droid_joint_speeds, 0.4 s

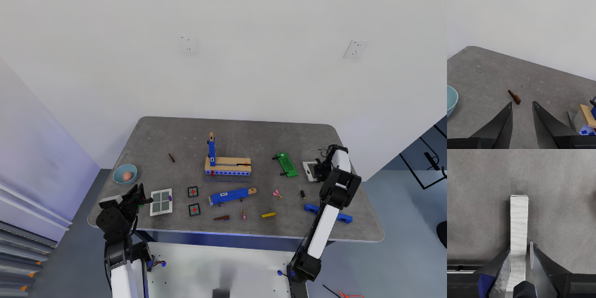R joints -24 139 119 -68 -2 60, 435 -495 14, 0 0 -100, -99 -10 0, 18. L joints 25 9 21 -21 22 -13, 221 334 238, 98 6 -18, 11 -95 28, 19. Camera -105 -5 890, 64 3 -77, 5 -100 1

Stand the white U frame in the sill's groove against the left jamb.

[0.00, 0.02, 0.03, -0.01, 0.00, 0.00, 1.00, 0.00, 0.00, 0.00, 0.00, 0.00, 0.00, 0.78]
